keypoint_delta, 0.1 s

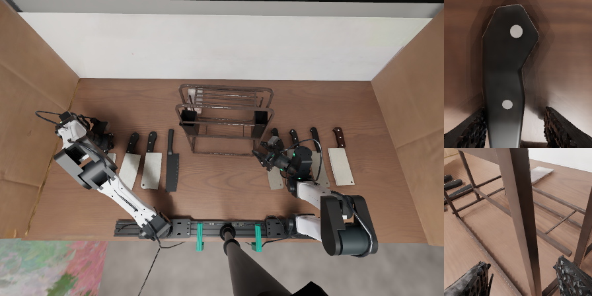R 160 767 316, -73 28 62, 66 7 75, 45. L -523 881 367, 2 99 14, 100 -2 -1, 44. Camera 895, 1 93 38, 100 -1 0

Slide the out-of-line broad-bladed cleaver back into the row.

R501495501500501502507494508 L496499500505500502496500502
